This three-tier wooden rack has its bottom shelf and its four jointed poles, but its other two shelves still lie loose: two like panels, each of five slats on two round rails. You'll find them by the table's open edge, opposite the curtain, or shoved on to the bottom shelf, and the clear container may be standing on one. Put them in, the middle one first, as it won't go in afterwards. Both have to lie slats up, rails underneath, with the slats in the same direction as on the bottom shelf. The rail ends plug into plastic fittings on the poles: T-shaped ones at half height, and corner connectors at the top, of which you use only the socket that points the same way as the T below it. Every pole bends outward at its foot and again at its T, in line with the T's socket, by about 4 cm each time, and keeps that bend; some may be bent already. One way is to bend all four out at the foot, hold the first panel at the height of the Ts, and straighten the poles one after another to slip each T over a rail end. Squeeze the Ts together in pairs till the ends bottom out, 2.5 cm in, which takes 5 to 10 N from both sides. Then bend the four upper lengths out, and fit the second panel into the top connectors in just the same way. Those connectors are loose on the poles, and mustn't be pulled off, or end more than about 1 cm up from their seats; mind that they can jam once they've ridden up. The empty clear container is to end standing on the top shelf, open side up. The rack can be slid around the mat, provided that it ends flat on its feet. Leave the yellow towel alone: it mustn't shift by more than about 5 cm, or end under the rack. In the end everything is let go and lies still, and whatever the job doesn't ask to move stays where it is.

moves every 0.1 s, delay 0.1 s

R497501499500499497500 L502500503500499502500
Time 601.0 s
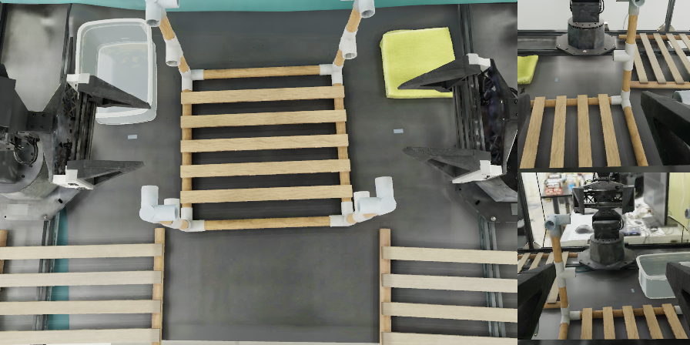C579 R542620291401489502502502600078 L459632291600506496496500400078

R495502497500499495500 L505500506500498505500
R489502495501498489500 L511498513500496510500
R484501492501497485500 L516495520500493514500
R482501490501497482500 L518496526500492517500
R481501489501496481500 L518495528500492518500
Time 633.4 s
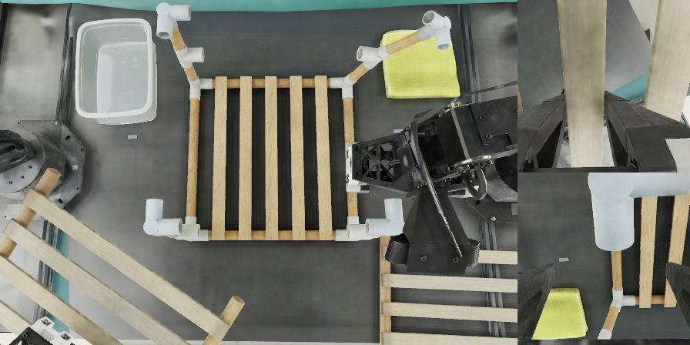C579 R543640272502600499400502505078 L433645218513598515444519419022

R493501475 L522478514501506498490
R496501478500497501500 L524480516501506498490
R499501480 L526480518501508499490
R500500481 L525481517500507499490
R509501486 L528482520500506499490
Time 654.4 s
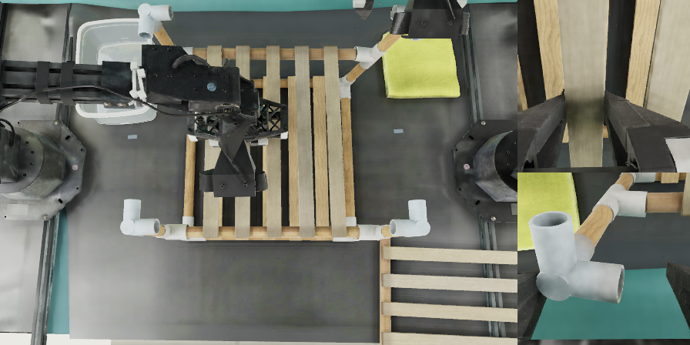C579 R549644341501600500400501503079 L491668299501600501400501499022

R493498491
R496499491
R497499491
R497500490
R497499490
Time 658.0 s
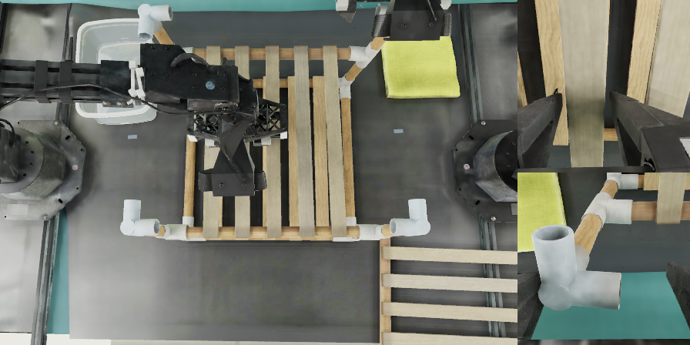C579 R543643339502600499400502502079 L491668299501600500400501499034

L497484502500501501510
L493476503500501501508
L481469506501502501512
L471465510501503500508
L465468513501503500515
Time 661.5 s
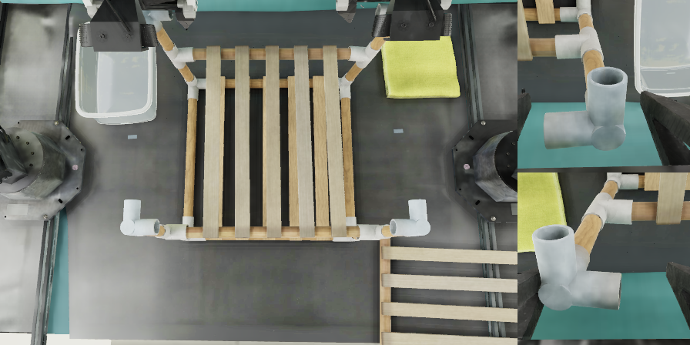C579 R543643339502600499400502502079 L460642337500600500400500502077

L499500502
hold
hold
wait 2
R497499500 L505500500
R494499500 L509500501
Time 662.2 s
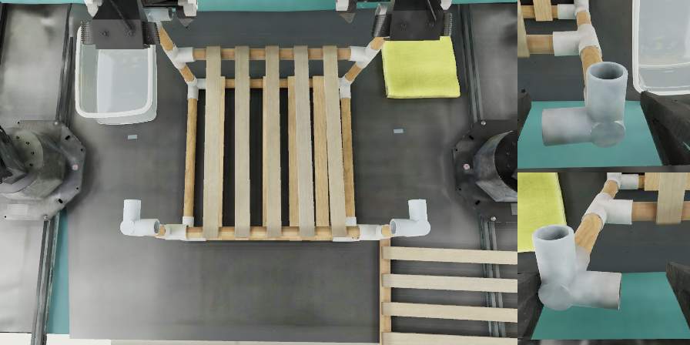C579 R544643339502600499400502502079 L460642338499600500400499502077

R489497499 L513500500
R484498499500499501500 L517500498
R482498498 L516499496
R482499497 L514499494
R482500496 L514499494499502499500
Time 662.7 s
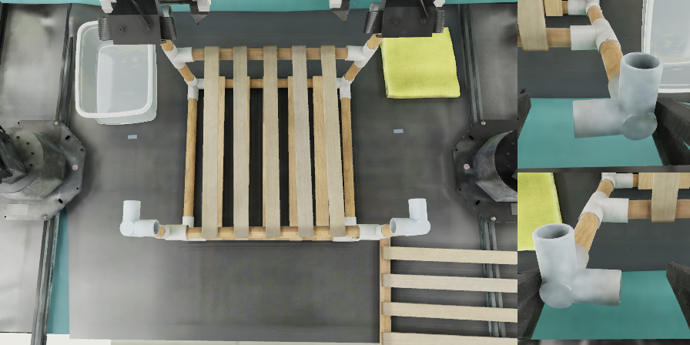C579 R540642339502600499400502502079 L464642340498600500400498500078

R481500495500498502500 L516500492499502498500
R481501495500498502500 L517500491499502498500
R482501495499498502500 L516500491499503498500
R485501496 L514500491500503498500
R486501496 L513500491499502498500
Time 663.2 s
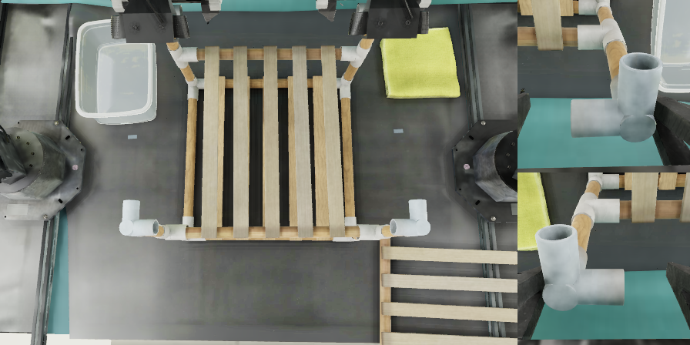C579 R536642339501600499400501501079 L468642340499600500400499500078

R486501495500498502500 L513500491
R487500495 L512500491
R488501495 L511500491
R488501494 L509499491
R489501495 L508499491
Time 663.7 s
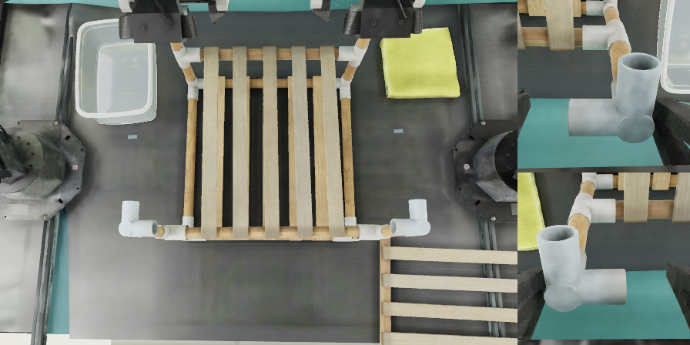C579 R534642339501600499400501501079 L470642340499600500400499500078

R489501495 L508500491500503498500
R489501494 L508500491500503498500
R489501494 L508500491500503498500
R489501494 L508500490499503498500
R489501494 L508500490499503498500
R489501494 L508500491500503498500
R489501494 L508500491500503498500
R489501494 L508500491500503498500
R489501494 L508500490499503498500
R496500494 L501499491500503498500
R502499494500498501500 L495499492500503498500
R509496488 L480499493
R515494482500498499500 L467499494
R514495485 L469498497
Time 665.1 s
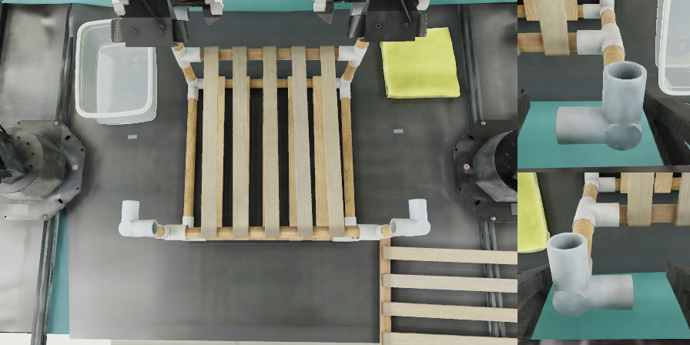C579 R537641336501600499400501500079 L466642338500600500400500503078

R512494476 L469503499
R511494468500498499500 L468508497
R509494467500497499500 L470509497
R510494465500497499500 L478507498
R513495464500498499500 L485506497
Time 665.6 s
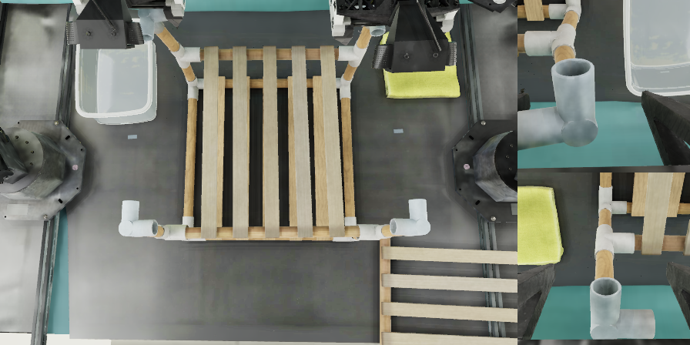C579 R541637324501600499400501498079 L454644339501600500400501503078

R514494461500497499500 L489506497
R510497473 L492505497
R511497474 L495503498
R515497471 L496503498
R517495464500500499500 L497503497
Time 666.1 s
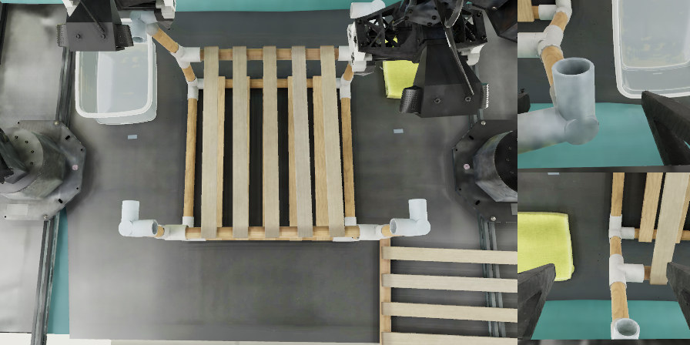C579 R547634311501600500400501496079 L452645339501600500400501503078

R512498475 L497503497
R514500476500503499500 L499502497499500501500
R519501474500508500500 L502501496
R519500471500507500500 L503501496500499501500
R512504467500505499500 L506499490500500502500
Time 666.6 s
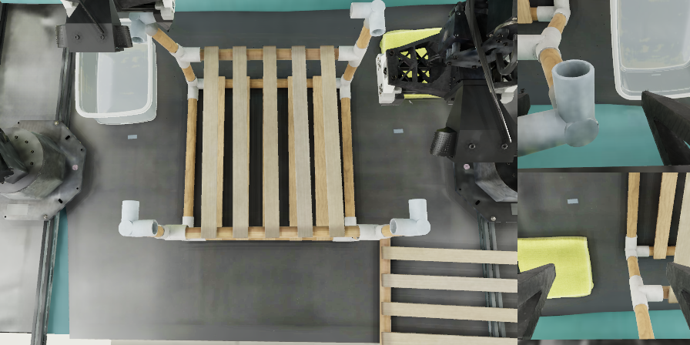C579 R554632298500600500400500503079 L451645338501600500400501502078

R506509463499505499500 L507498484
R503510467499503499500 L508497482
R496511466 L503495477501502501500
R490513464500499499500 L498493471
R487514461500497498500 L495493466501503501500
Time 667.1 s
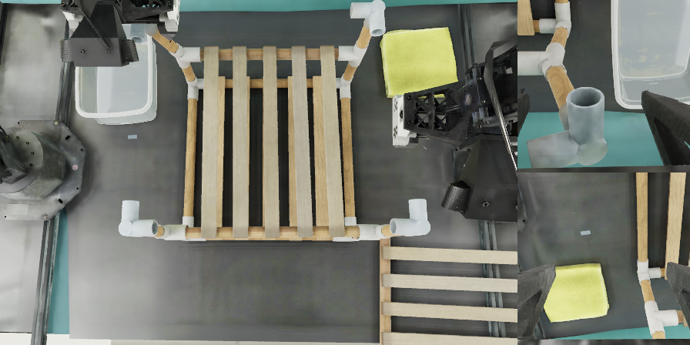C579 R556634285499600499400499509079 L452644332499600500400499502078

R487514464500496498500 L492494462500504501500
R487512467500497499500 L490494459500504502500
R486510468500497500500 L489494458500503502500
R489507479 L493497471
R491506481 L493496471500501501500
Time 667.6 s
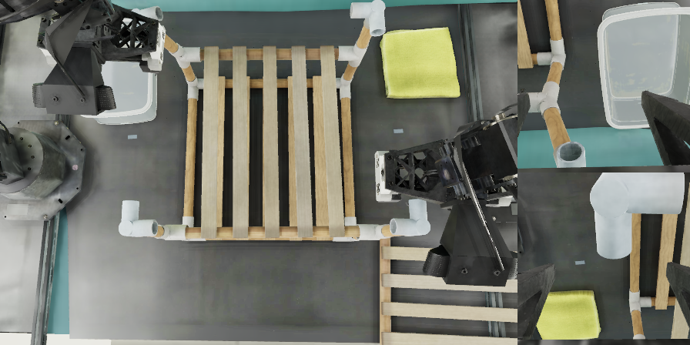C579 R552639270501600500400501504079 L448640315498600501400498506078

R491506480500499500500 L492494467500498501500
R491507476500497500500 L492492460500498500500
R492506477 L497493457499497500500
R493505479 L502493458499494500500
R494504483500498500500 L504495463499494500500
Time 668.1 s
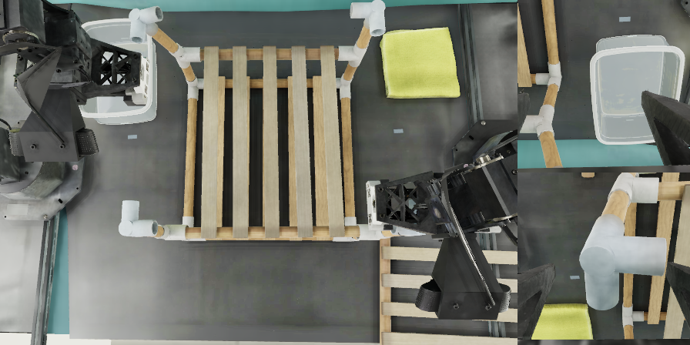C579 R549641262502600500400502502079 L446636301498600501400498497078

R495503487 L509498463499497500500
R496503491 L514499462
R496502493 L517502459499500500500
R496502494 L518504458
R496501496 L519506458499503499500
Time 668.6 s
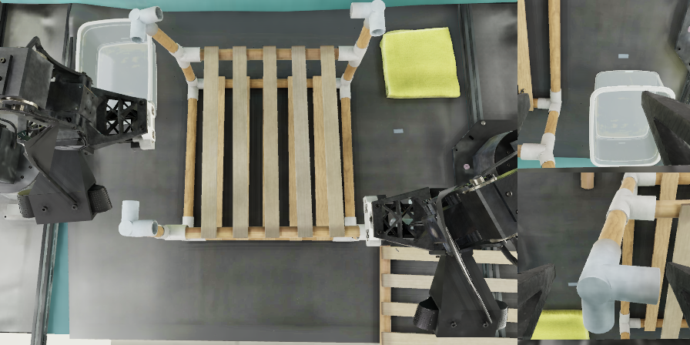C579 R549642259502600500400502501079 L450637285498600500400498493078

R497501496 L518507460499504499500
R497501497 L517507460500504499500
R497501497 L516507459500504499500
R497500498 L511505470500503500500
R498500498 L509505473500503500500
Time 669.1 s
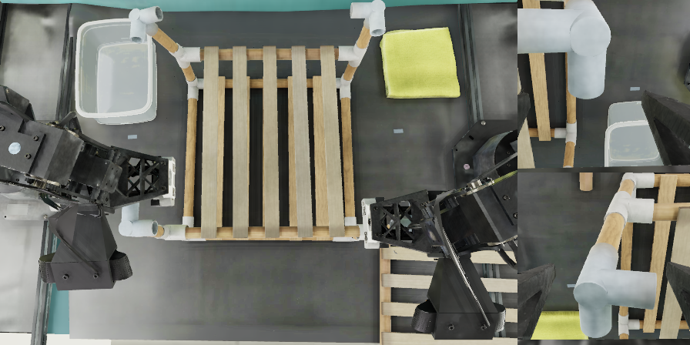C579 R548642259502600500400502501079 L455640269498600500400498498078

L509505472500502499500
R494500499 L514505471500503499500
R488499500 L517503473500504499500
R482499502 L520501483
R477498503 L521499491
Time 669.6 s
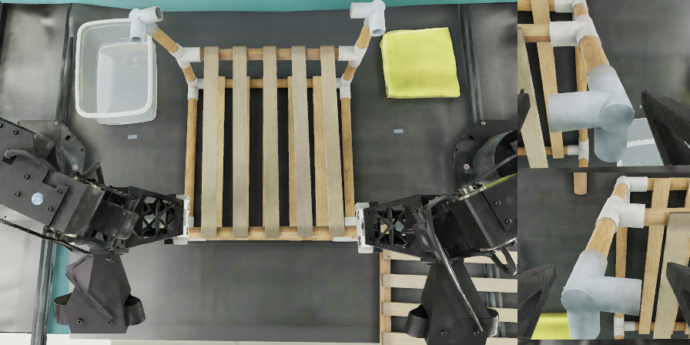C579 R545642257501600500400501500079 L460643260498600501400498501078

R478498505 L518498495
R482498505 L515498497
R485499506500501501500 L514498499500500498500
R484499506 L515499501
R484499507 L516498501
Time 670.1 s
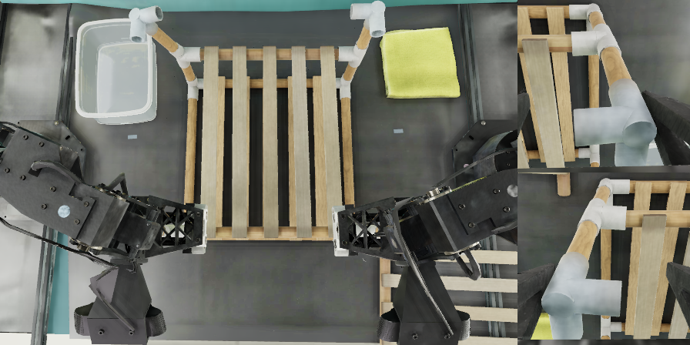C579 R538642257502600499400502500079 L465643258498600501400498501078

R485499507500502502500 L516499502
R489500507 L514498502500499498500
R489500507 L513498502
R488499507 L513498501
R490499507 L512498501
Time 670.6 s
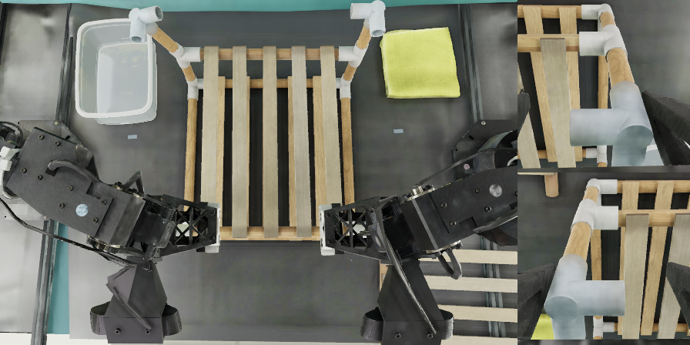C579 R534642257501600499400501500079 L469642258498600500400498501078

R492499507 L510498502500499497500
R493499507 L509499501
R493499507 L509498502
R493499508 L509499502
R493499507501502503500 L509499502
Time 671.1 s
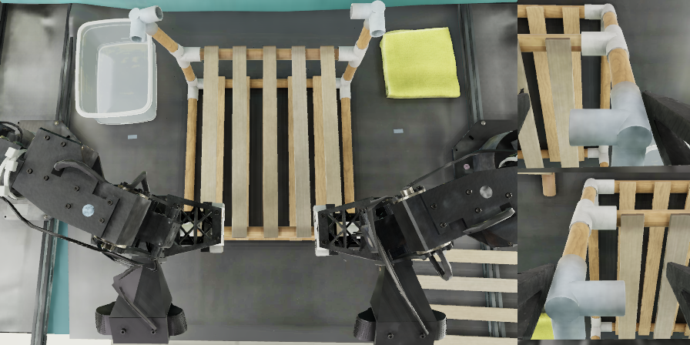C579 R534642257502600500400502500079 L470642258498600500400498501079

R493499508501502503500 L509499502
R493499508501502502500 L509499502
R493499508500502502500 L509499502
R493499508501502502500 L509499502
R493499508501502502500 L509499502
R493499508501502502500 L509499502
R493499507500502502500 L509499502
R499498506 L502498501
R505497504500501502500 L495498501
R509496496500499502500 L481498500
R513495486500496501500 L467499499
R513497485500495500500 L469498496
R511498477500493501500 L470503494
R508498470499491502500 L468507496
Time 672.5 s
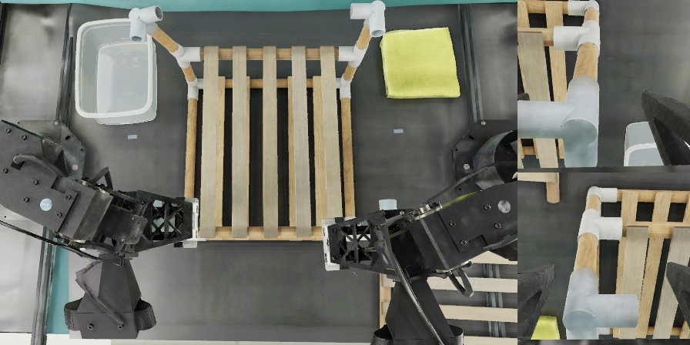C579 R536641252500600500400500496079 L460643260501600501400501499079

R506498471499491502500 L472507496
R508502468499488501491 L480506496
R511506467499486501491 L486506497
R510506473499488501495 L491504497
R517511478500485501495 L494502497
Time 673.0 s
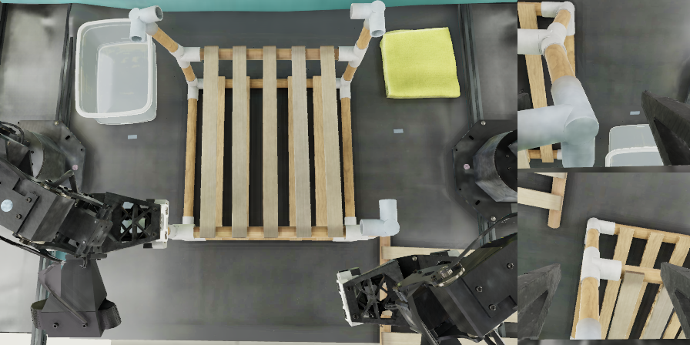C579 R540642237498600498402498478070 L452645260501600500400501499079

R522516483501482501495 L496501497
R530522487501479500493 L501501495
R534523491501477500495 L505501494
R523515498501486500500 L505501494
R523516501501487500494 L508498487499499500500
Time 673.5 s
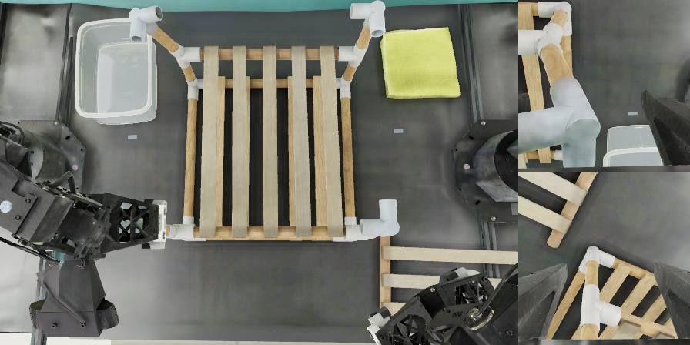C579 R550650231499600499412498453061 L452645259501600501400501499079

R527520503501484500494 L510496479497497499500
R523516503501486500500 L508497481498497499500
R525518503501486500495 L504495476497494497493
R528522505501483499495 L503494469496491495493
R523518504501486499500 L502494472496494496500
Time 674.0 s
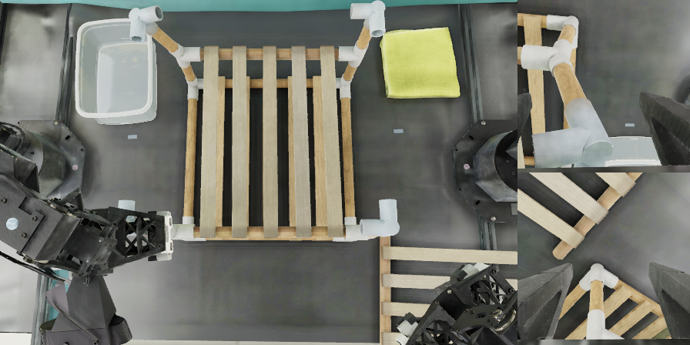C579 R561659231499600499425499433051 L454644252503600498401503489073

R525520505501486499495 L500494474496492495492
R529524506501484499495 L499493475495487494493
R525519505501486500500 L499493480496490494500
R526520505501485499495 L496492485496490493492
R529523507501483499500 L494491489495487492492
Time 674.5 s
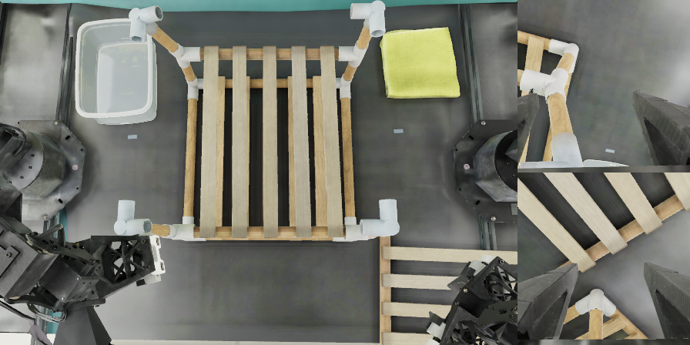C579 R571667231499600500442499419045 L454642244510599494404508472063

R523519506501487499500 L494494492496490494495
R525521507501486499500 L492496494496489495492
R529525508502483499500 L492496497496486494492
R524520507501486499500 L493497498497490494495
R526521508501485499500 L492497499497490494492
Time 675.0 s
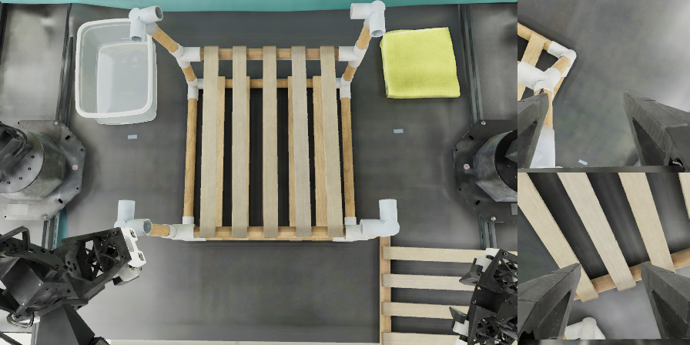C579 R582675232500600500463500407042 L451640243521597490413514452051

R528524509501483499500 L491497501496486493492
R524520508502487499500 L492498501497490495495
R525521509502486499500 L492498501496489494492
R527524511502484499500 L491499503495486493493
R525522510501485499500 L490499504494483492488
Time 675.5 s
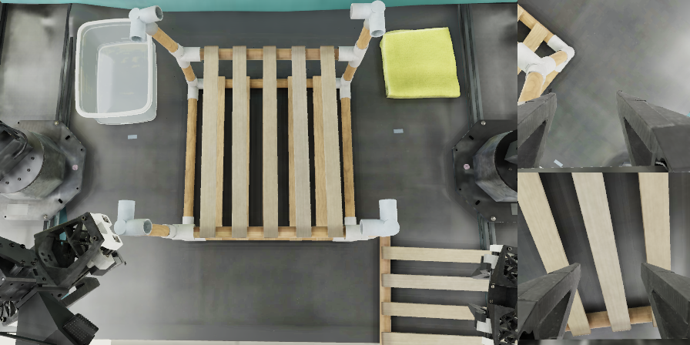C579 R592684234500600500484500401042 L447639245531595490427516433038

R519518509501488499500 L490499506494483492491
R510511508502494499500 L492502507494483492488
R505507507502497499500 L493503508494483491492
R503505507 L494505508493483491491
R503504507 L495506508494484492494
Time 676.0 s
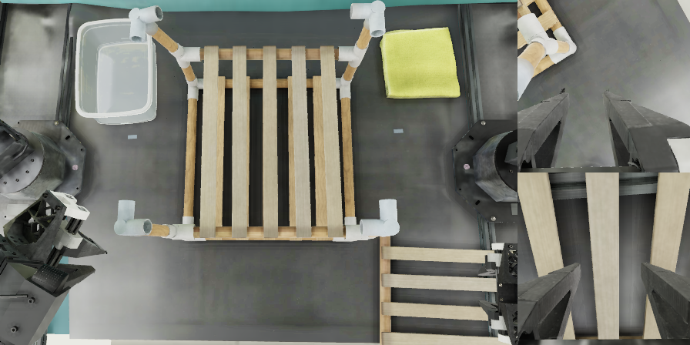C579 R596687235500600499494499400042 L443639249545589491453515413021

R503504508 L497507510494484492500
R503504508 L498508510494484492500
R502503505 L500509511494484491500
R501502503 L501509510494486492500
L502507506497491494500
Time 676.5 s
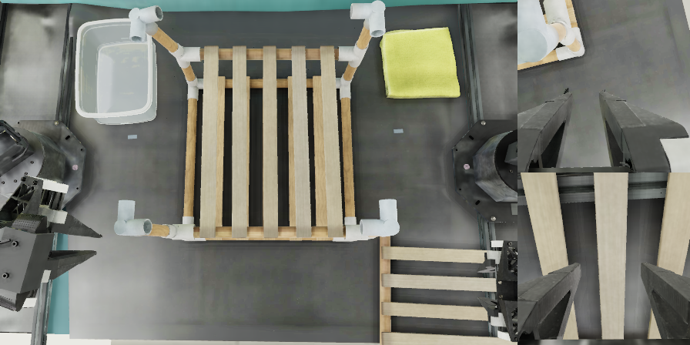C579 R596688236501600501494501400042 L441642255557582494481506402018

L503506504498493495500
L503506504498494495500
L503506505498494496500
L503506505498494496500
L503506504499494496500
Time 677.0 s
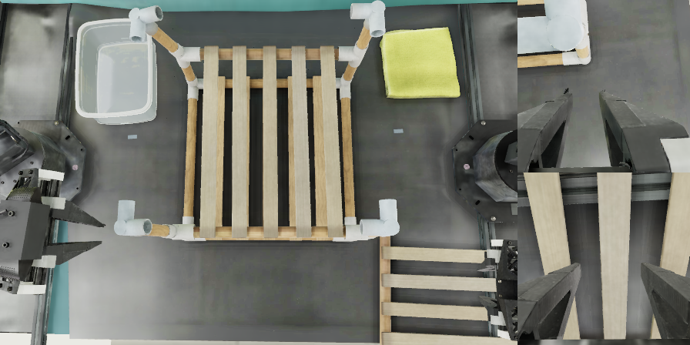C579 R596688237501600501494501400042 L441643258561579496492501400018

L503506503499495496500
L502504500501498497500
L502503499
L501502498
L501502498
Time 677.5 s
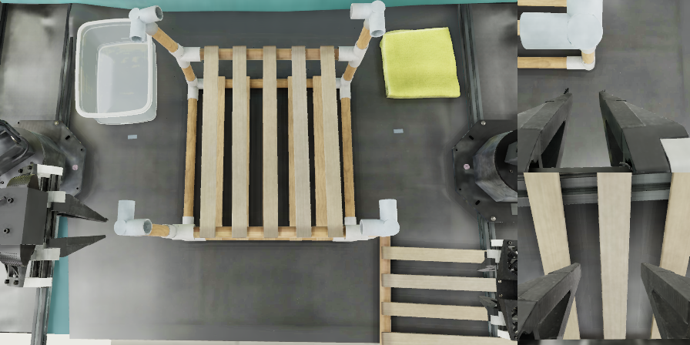C579 R596688237501600501494501400042 L442644260564576499499499400018

L501502497
L502502497
L501503498
L501502499
hold
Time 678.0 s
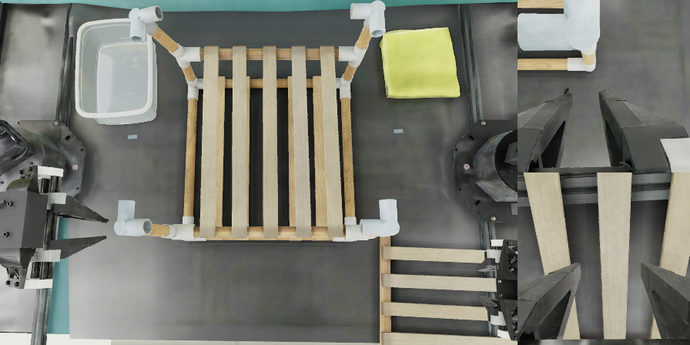C579 R596688237501600501494501400042 L442645259565576499498500400018

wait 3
R500503499
R500508499
R500513499
R500515498
R500513498
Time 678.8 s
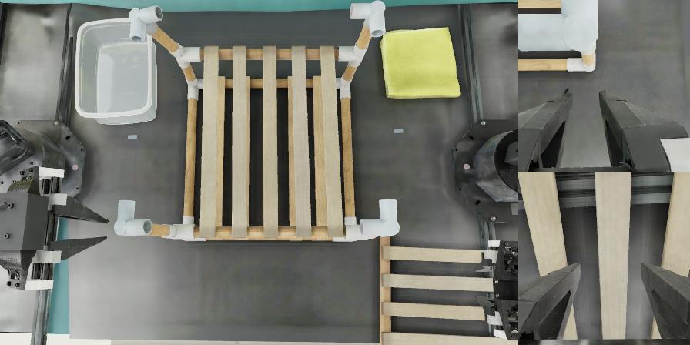C579 R596692236501600501494501400042 L442645259565576499498500400018

R500510499
R501510500
R501511500
R501512501
R501512500
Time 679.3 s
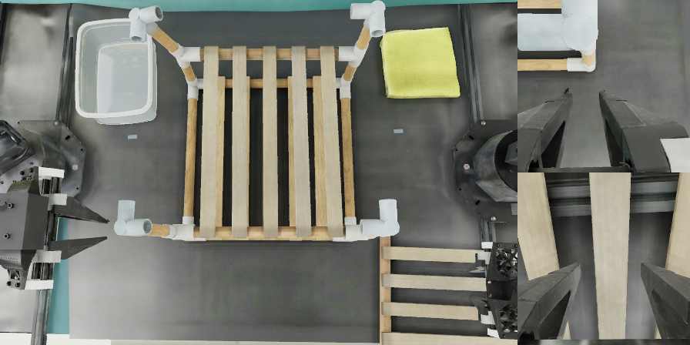C579 R596696236501600501494501400042 L442645259565576499498501400018

R501510501
R501508501
R501505500
R501502501
hold
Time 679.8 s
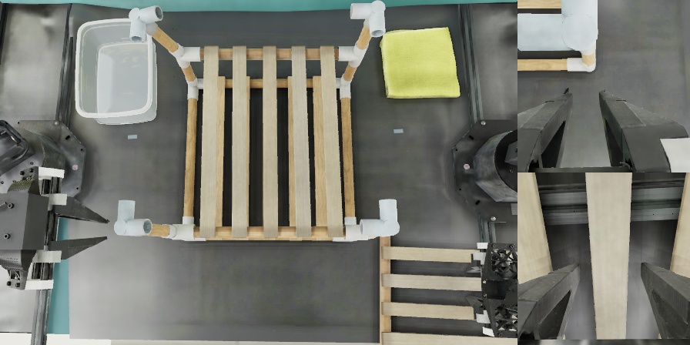C579 R596699236501600501494501400042 L442645259565576499498501400018

hold
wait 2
R500500500500501500460
R500500500500501500460
R500500500500500500473
R500500500500500500478
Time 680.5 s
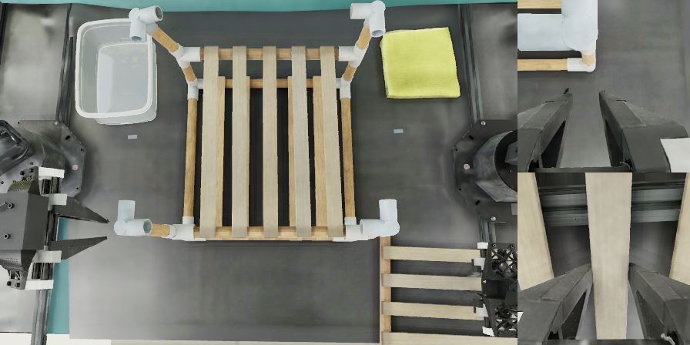C579 R596699236501600501494501400023 L442645259565576499498501400018

R500500500500500500478
R500500500500500500478
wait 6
R500496500
R500492500
R500483500
R499476498
R498476495
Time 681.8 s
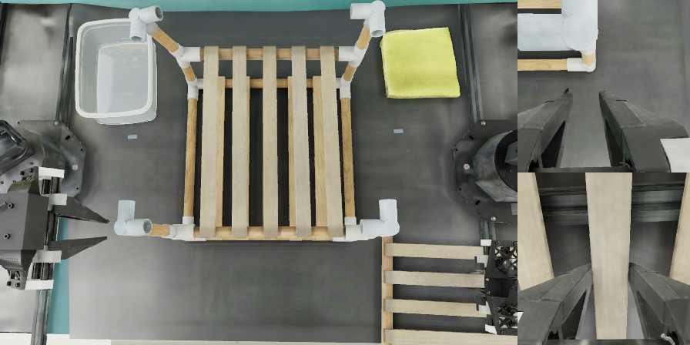C579 R597695237501600503494503400023 L442645259565576499498501400018

R497479494
R497486494
R497492494
R497494494
R497495493
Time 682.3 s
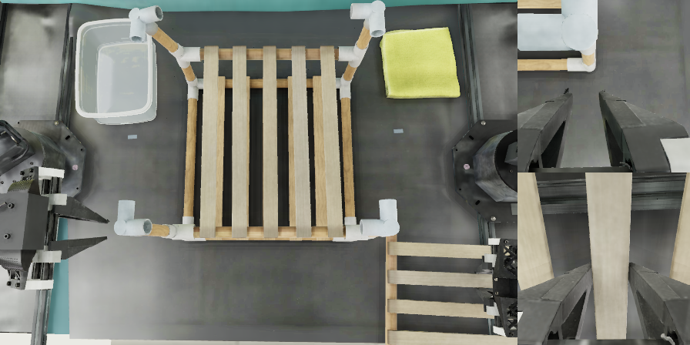C579 R597691238501600503494503400023 L442645259565576499498501400018

R497495494
R497495493
R498496495
R499498497
R499499498
hold
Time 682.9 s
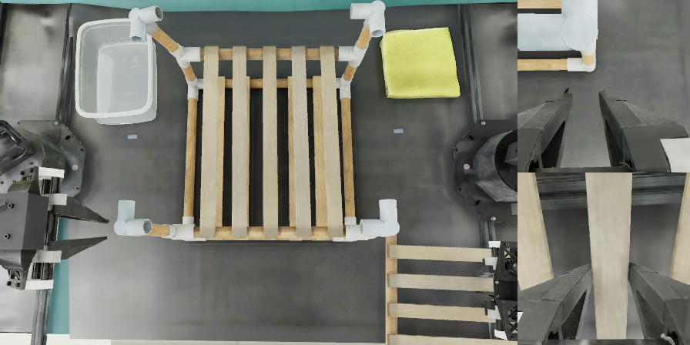C579 R596690236501600501494501400023 L442645259565576499498501400018

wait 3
R496495496500501501490
R492491491
R483481483499503502490
R476474477499503503490
R471471475499504504490
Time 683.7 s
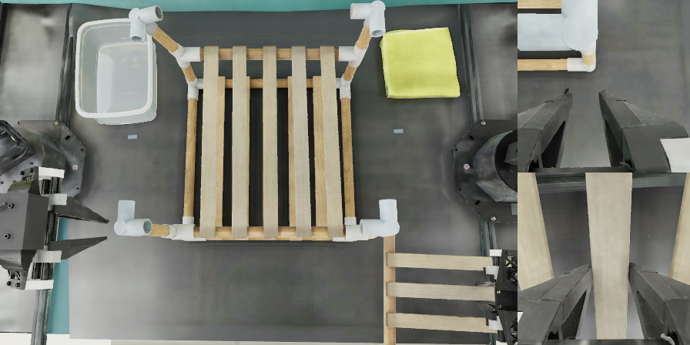C579 R592684230498600499493499400023 L442645259565576499498501400018

R471471476500505504490
R471471479499506504490
R470471482499506504490
R468469485499507504490
R467468487499508504490
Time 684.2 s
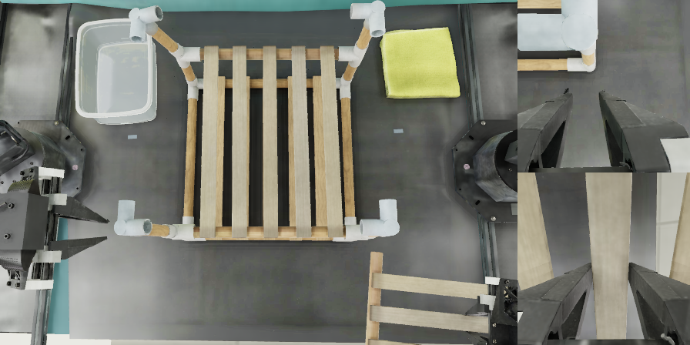C579 R581673221493600498487497401023 L442645259565576499498501400018

R464467491499509504490
R463466494499510504490
R460464499499512504490
R457462502499514504490
R457462506499515504490
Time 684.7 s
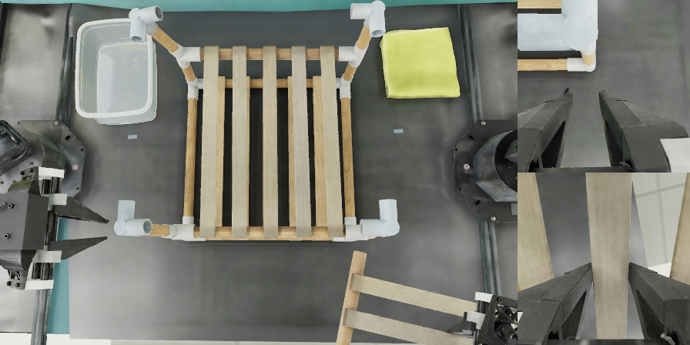C579 R565656218488599499472495404023 L442645259565576499498501400018

R457463508499515504490
R459465510499514504490
R461467511498514504490
R462469514498514504490
R463470516498514504490
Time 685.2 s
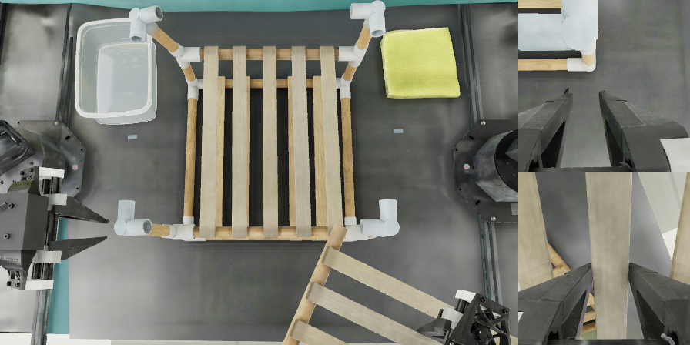C579 R548642221483599500453492412023 L442645259565576499498501400018

R464472519498515503490
R465474521497515503490
R466476524497516503490
R467477527497516503490
R478484520498511502490
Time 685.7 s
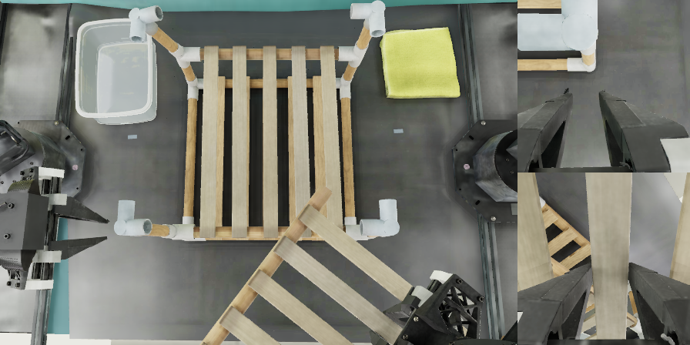C579 R533633230480598501435488425023 L442645259565576499498501400018

R479487521498511502490
R476486524497513502490
R481488520497511502490
R479489527497513501490
R478489529497513501490
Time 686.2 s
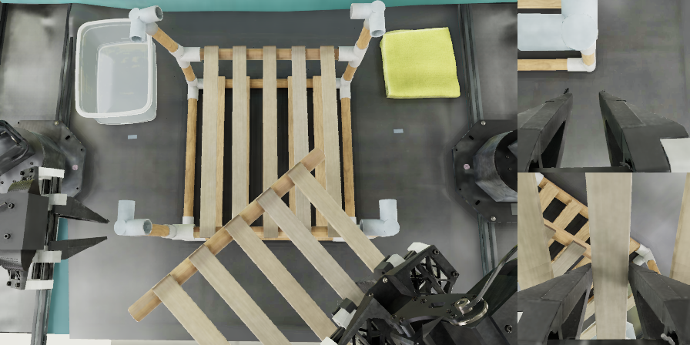C579 R525629238480598502424485436023 L442645259565576499498501400018

R482490523497511502490
R481492527497512502490
R480493529497513501490
R484493522497510501490
R483495528497512502490
